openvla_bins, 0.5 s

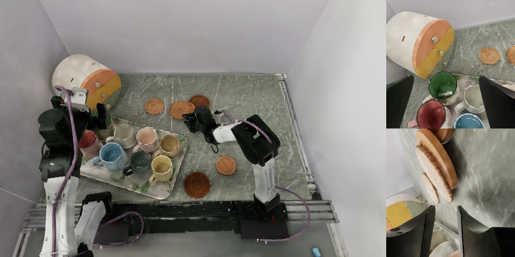R -30 -48 1102, -33 -37 87, 20 87 45, 30. L -345 -73 760, 3 -77 64, 98 16 14, 92. Camera 958, 4 -51 -86

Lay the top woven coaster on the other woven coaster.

124 125 140 128 127 129 83 128 128 128 128 128 128 254
